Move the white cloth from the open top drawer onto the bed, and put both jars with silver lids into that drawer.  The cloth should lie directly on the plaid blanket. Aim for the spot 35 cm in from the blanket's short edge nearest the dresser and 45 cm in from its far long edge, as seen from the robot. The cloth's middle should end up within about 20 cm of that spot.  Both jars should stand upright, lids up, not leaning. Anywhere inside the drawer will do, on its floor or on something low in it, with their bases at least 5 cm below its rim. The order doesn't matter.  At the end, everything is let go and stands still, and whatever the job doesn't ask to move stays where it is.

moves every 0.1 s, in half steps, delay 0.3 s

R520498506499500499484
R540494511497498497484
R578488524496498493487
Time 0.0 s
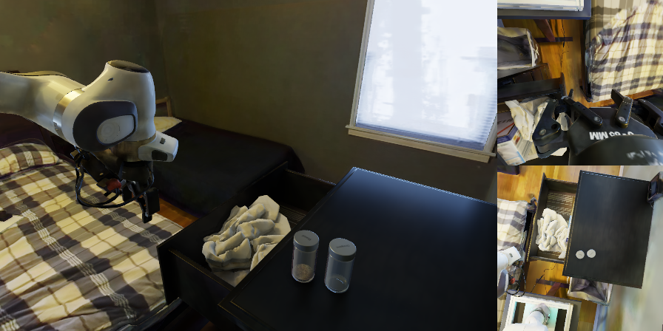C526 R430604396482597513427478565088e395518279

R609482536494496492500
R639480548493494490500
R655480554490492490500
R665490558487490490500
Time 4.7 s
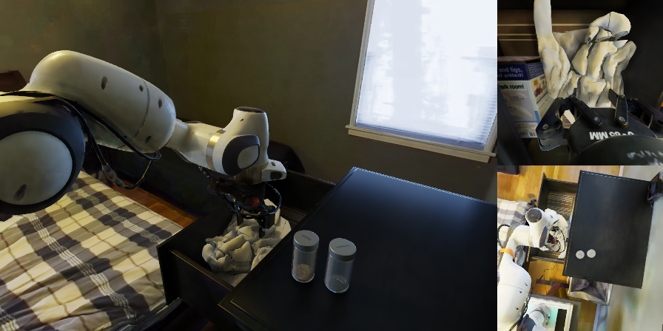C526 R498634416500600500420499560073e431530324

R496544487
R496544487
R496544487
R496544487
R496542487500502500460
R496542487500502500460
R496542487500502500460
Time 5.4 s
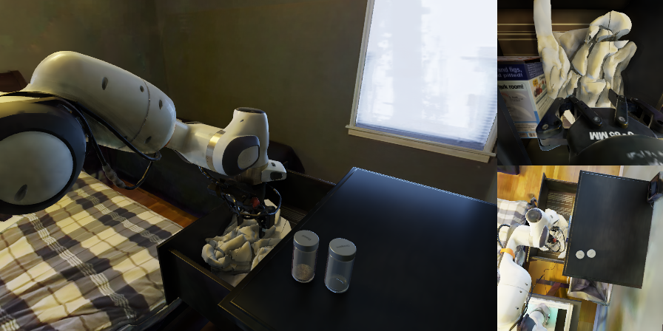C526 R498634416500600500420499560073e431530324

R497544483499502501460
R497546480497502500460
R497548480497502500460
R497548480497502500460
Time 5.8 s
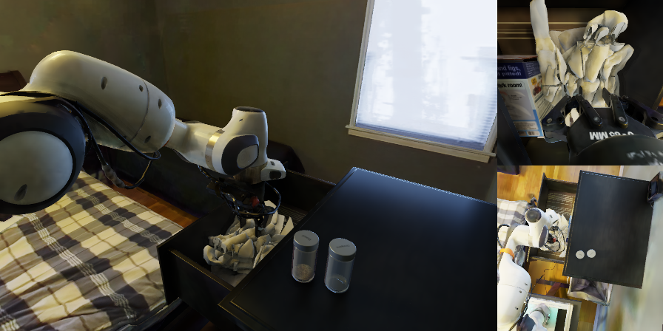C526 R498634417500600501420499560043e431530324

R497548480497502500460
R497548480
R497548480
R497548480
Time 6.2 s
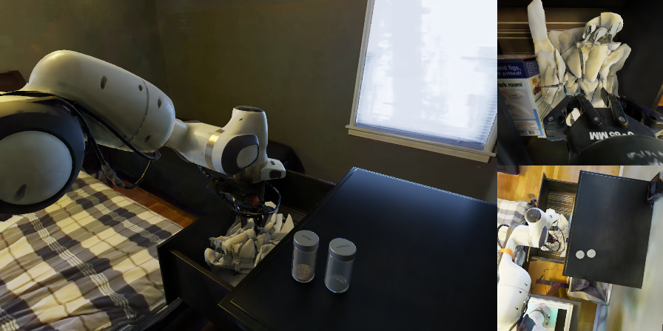C526 R498634417500600501420499560043e430530324

R497548480
R497526480
R497502480
R497456480
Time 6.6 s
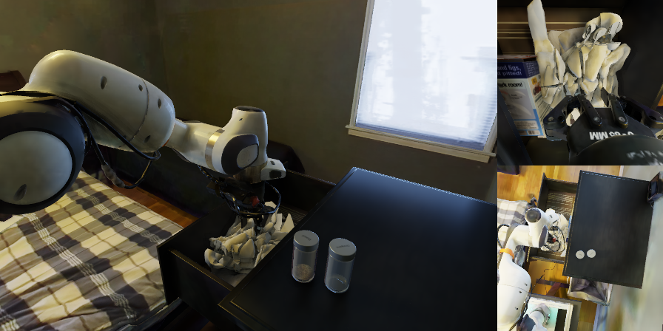C526 R498634417500600501420499560043e430530324

R497410480
R497372483
R499346487
R499352490
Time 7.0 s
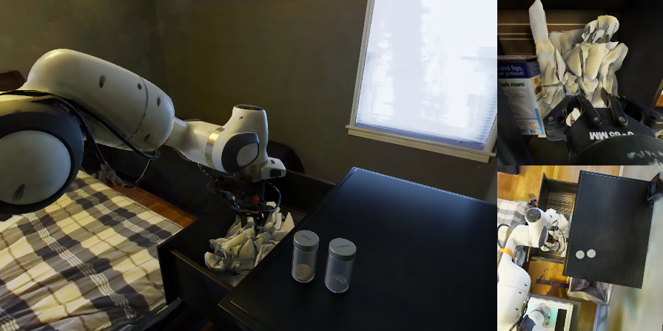C526 R498631416499600500420500560042e430529323

R499366493
R500414494
R499454496
R500484497
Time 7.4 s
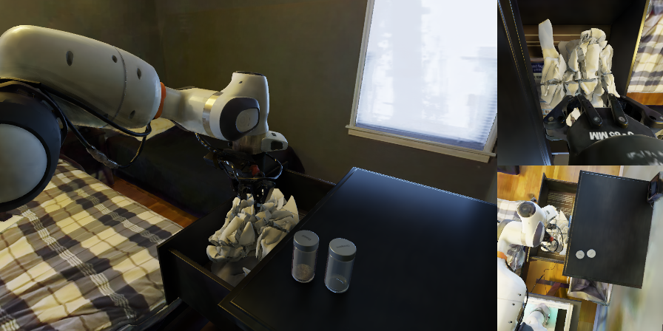C526 R498609415500600499420500560042e427527320

R500496497
R500498497
hold
hold
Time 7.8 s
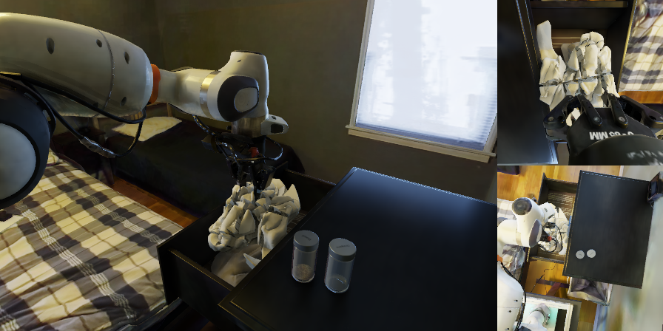C526 R498604415500600500420500560042e426526319

hold
hold
hold
hold
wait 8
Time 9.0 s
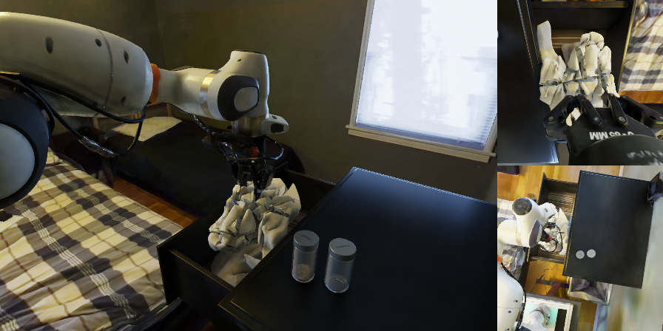C526 R498603415500600500420500560042e426526319

R497478500501500501490
R496454501501498501490
R494410503504494501490
R493372504504490501490
R491340508506486503490
R489322514506484503490
R469324528507482504490
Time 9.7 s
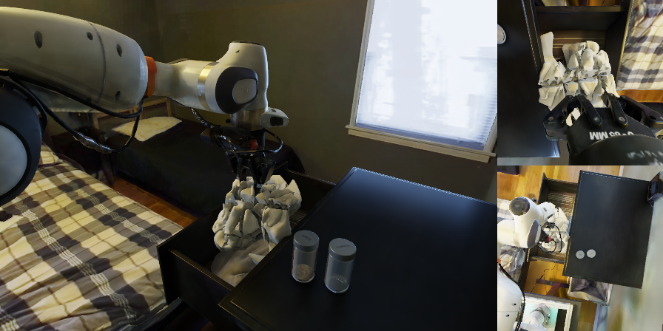C526 R498595414501600501420500560042e425525317

R449332542506482506490
R411372566506480506490
R382408586506480506490
R361458602506482506490
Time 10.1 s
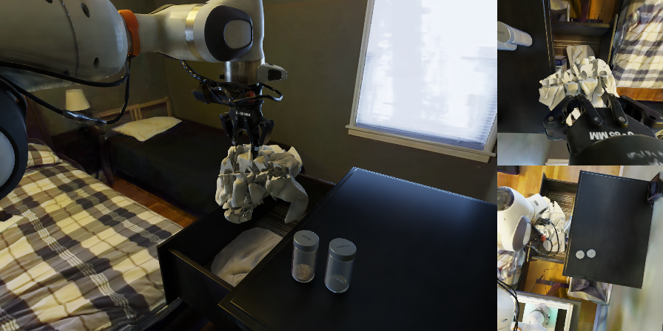C526 R494568414502600504417499555042e424524317

R350490604504484507490
R346510600503486506490
R347516596504486504490
R349520594506486503490
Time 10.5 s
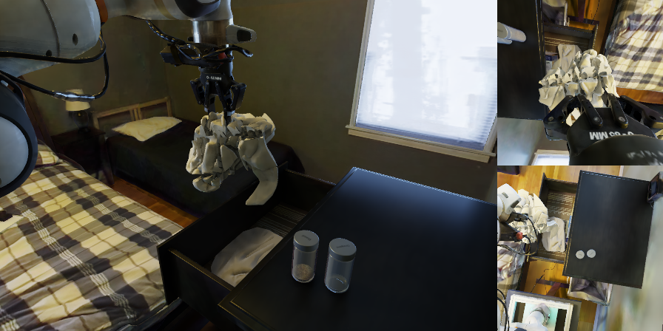C526 R474556425501600507412498547042e421525320

R350524593507488501490
R351540589507488501490
R354552586506488500490
R358570579506488500490
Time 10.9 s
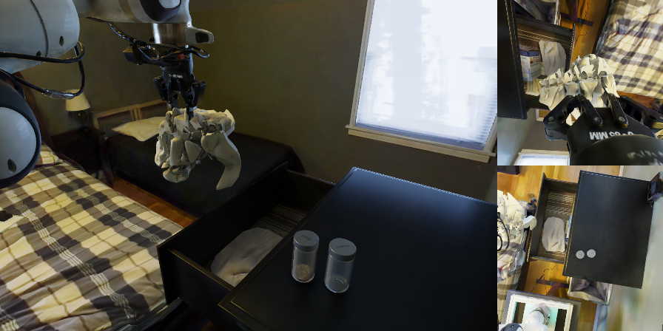C526 R449557438499600509408495540042e417525323

R363584575506488500490
R368600566506488500490
R373612559506488500490
R381624551506488500490
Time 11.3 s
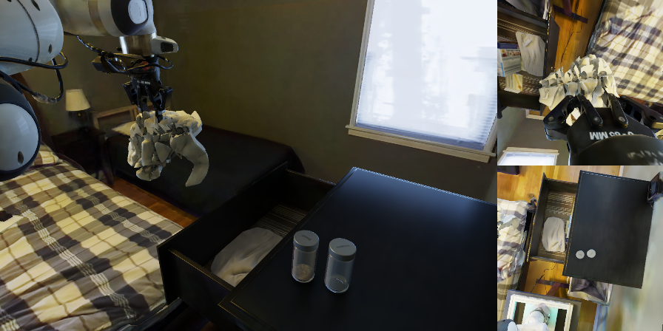C526 R425565449497599512406494533042e412526326

R385634544506488500490
R394642538506488500490
R398646534506488500490
R400650532507486499490
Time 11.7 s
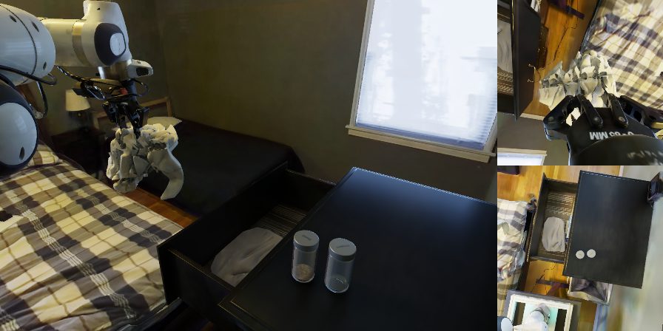C526 R405582457496599515404493526042e409527328

R401650531508486500490
R400648532507488501490
R398648531507488501490
R398646534507488501490
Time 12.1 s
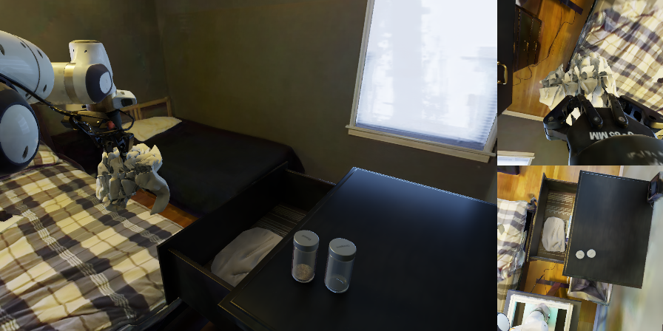C526 R389604461496598517402492518042e406529332

R395648537507488501490
R395648539507488501490
R394648541507488501490
R395648542506488503490
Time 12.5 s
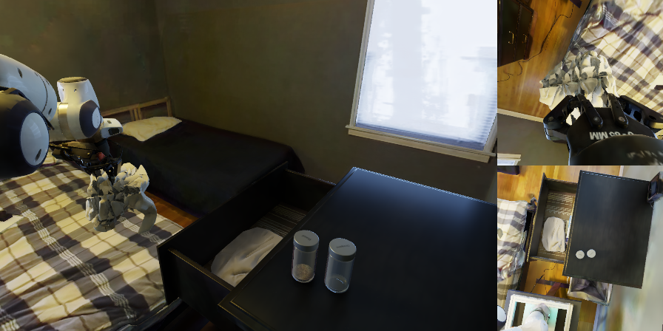C526 R374625464495598520401492511042e404533339

R395650545506488503490
R402650552507490501490
R407654559508490503490
R414660561508490503490
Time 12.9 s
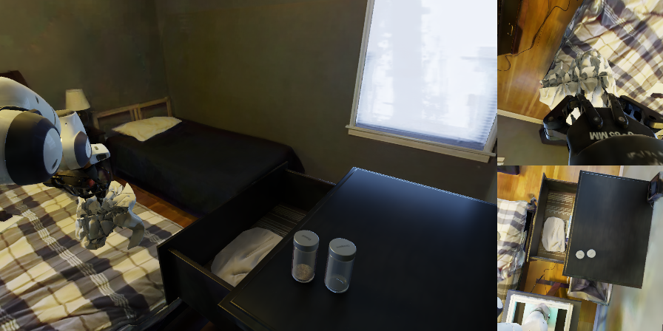C526 R357648466493597521400492503042e399542348

R419666563508490503490
R431670566511494503490
R438672568514496503490
R449666565516500504490
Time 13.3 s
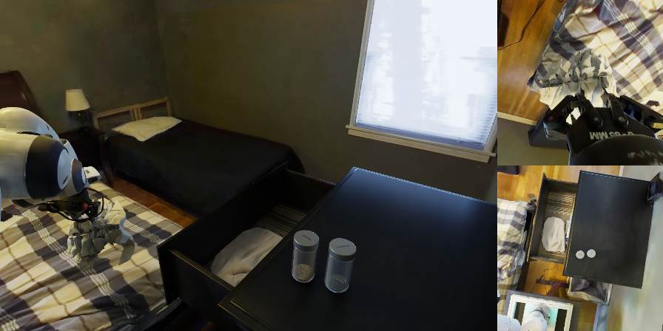C526 R344670470491597523400491496042e393556358

R457660562517502506490
R467646561517502506490
R474634557517504506490
R482620555516504504490
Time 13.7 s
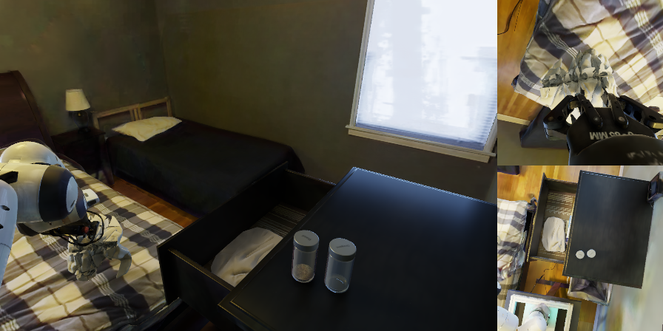C526 R336694474488595528401490493042e387574366

R486608551516504504490
R490592547514504503490
R491582542513504504490
R494568537511504503490
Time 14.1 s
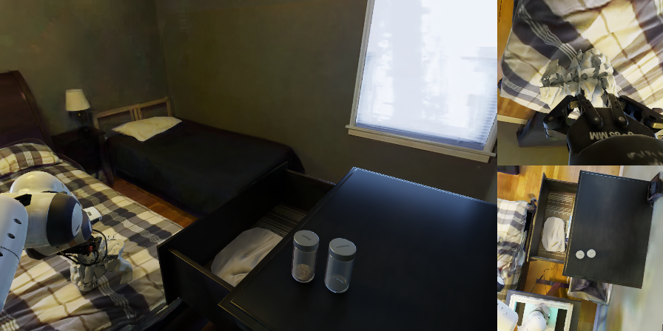C526 R333712478486593533401488492042e384591368

R499566527508502503490
R501566510
R501564499
R503560489
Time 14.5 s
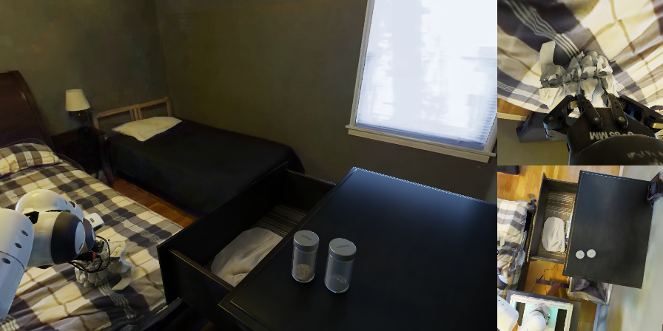C526 R331717484485591539401487492042e382602368

R501546493
R503524506
R503512511
R504508510
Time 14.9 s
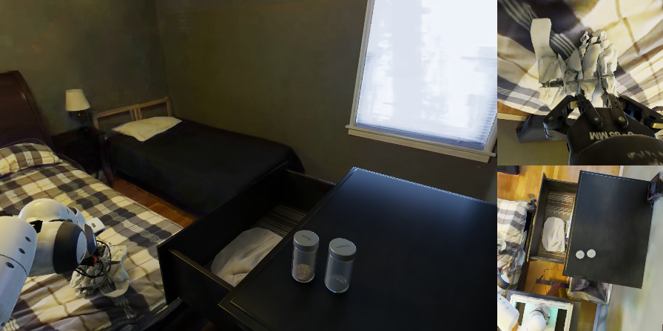C526 R331723483485591538401487492042e382607368

R504508507
R503506503
R501504501
hold
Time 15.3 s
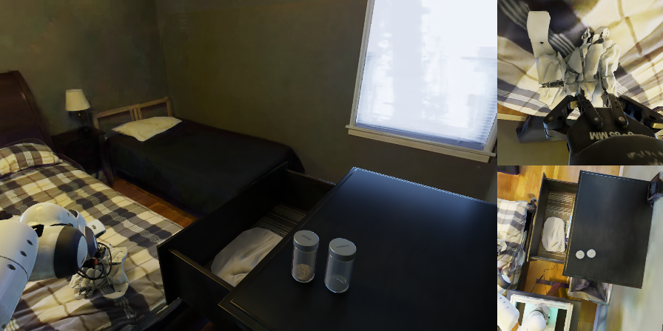C526 R331724484484591540401486492042e382609368

hold
hold
hold
hold
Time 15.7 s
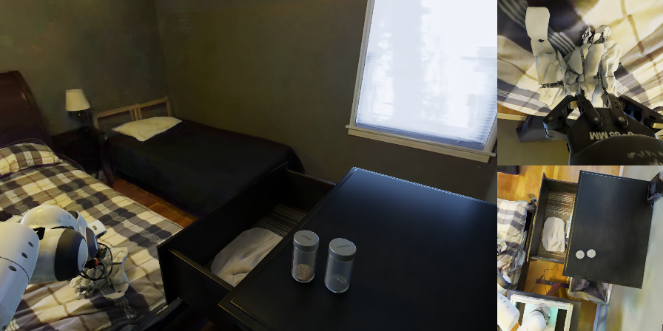C526 R331725484484590540401486492042e382611368

hold
R500498497499500499540
R500496497497500500540
R500494497497502500540
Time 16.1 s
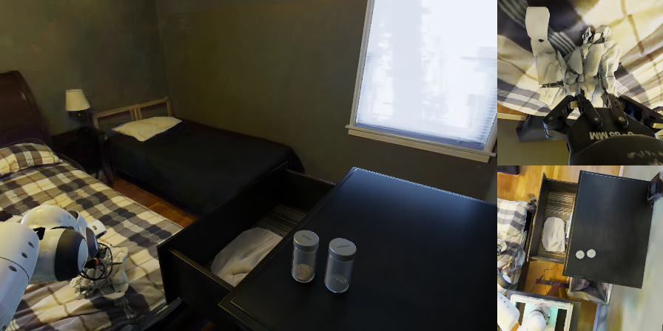C526 R331725484484590540401487492042e382611368

R501494496497502500538
R503472492497504500529
R507450487497508500519
R513408476496516499509
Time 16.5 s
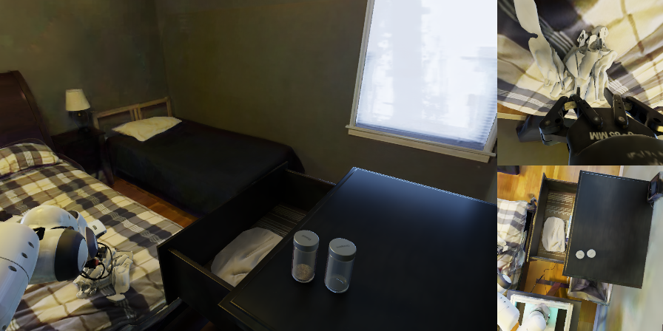C526 R331725485484590540401487492069e382610368

R523376463494522497500
R535344448493526499500
R548326432490530499500
R567322417490532499500
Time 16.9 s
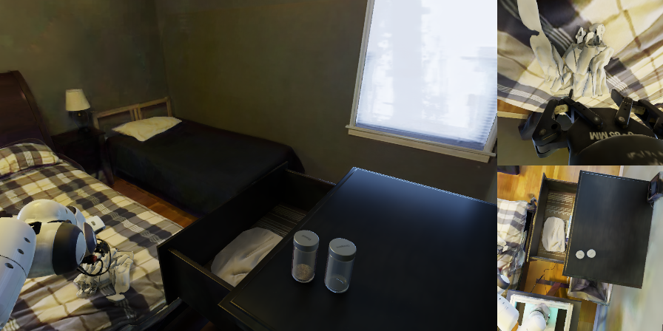C526 R331716486486590542401487495088e381601368

R579324404490534499500
R591332393487534499500
R595338386487534499500
R599344381487534499500
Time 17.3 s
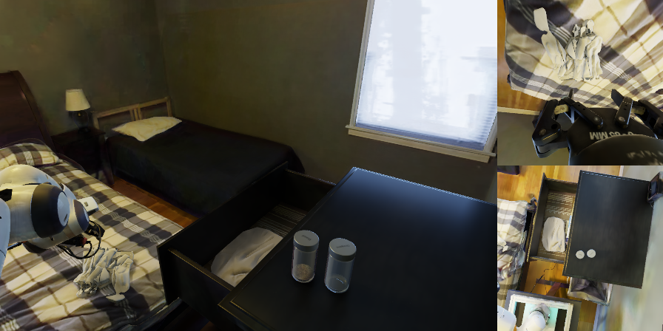C526 R335690484491590544401487507088e380577364

R602348379487534499500
R605354379487534499500
R606358377489534500500
R608362379490534501500
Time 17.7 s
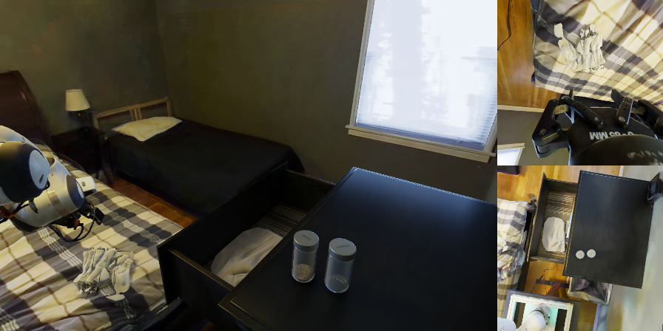C526 R347666476499591542403488522088e384553354

R609366380490532501500
R608368381492532503500
R605370384493532501500
R602372387494532503500
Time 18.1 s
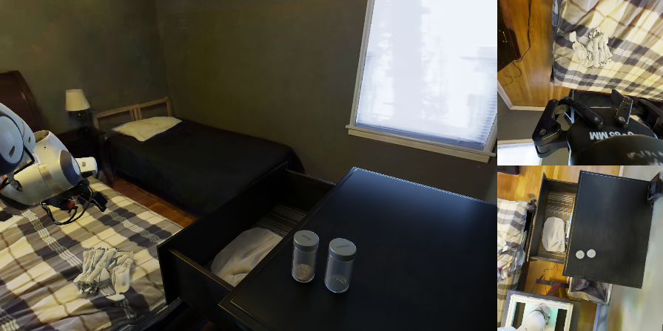C526 R363644466506592539408490537088e390536339

R601372391494530503500
R602374393494530503500
R603374397496530501500
R606380397496530501500
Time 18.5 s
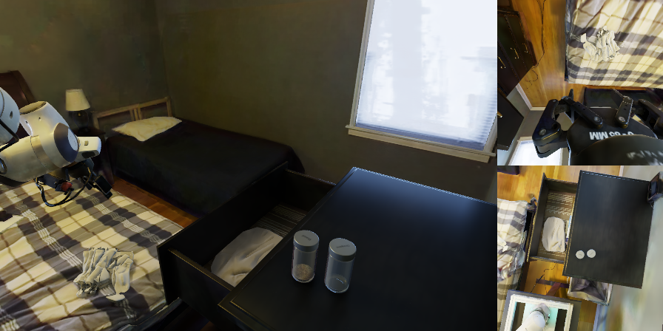C526 R379622454512593536414491551088e397525323

R608384398496530501500
R613394396497530500500
R618402394497530500500
R625414390496530499500
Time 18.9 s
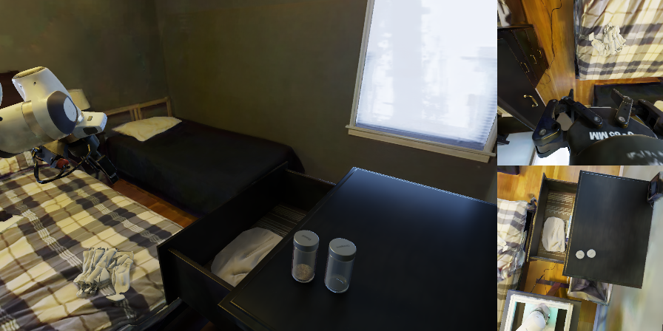C526 R395602443516593532422492562088e403519307

R629424389497530497500
R633438384497530497500
R635450383499530496500
R637464380499530496500
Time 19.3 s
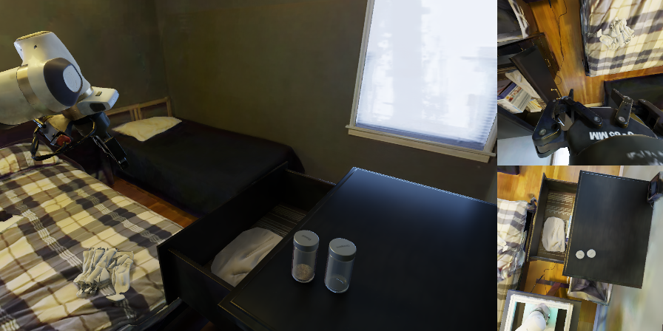C526 R413586430520594527432494573088e408517293

R639474379499530496500
R639486376497528497500
R639494376497528497500
R637500377497526497500
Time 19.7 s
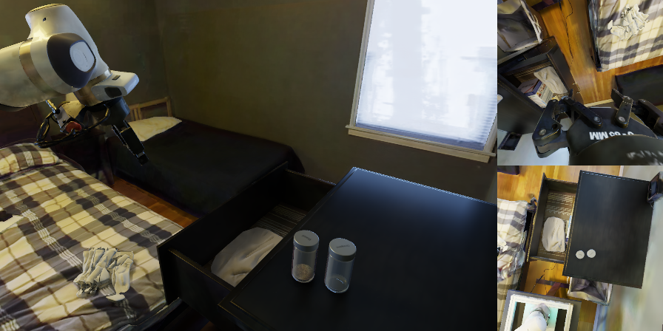C526 R435577415525594522444495583088e411518280

R637502377497526497500
R636504379496526496500
R636504381496524496500
R636508384496524496500
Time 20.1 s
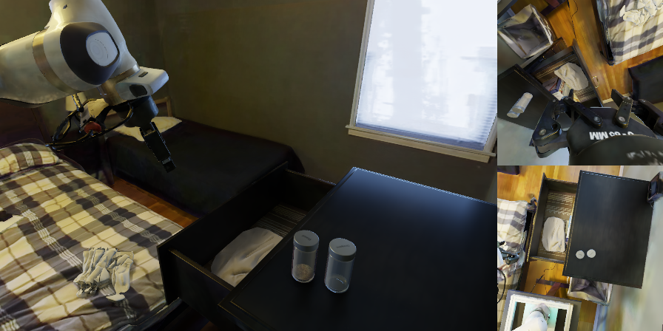C526 R457574398528594517457496590088e411520271

R636510384496524496500
R636514387496522496500
R636516390496518496500
R627520401497510497500
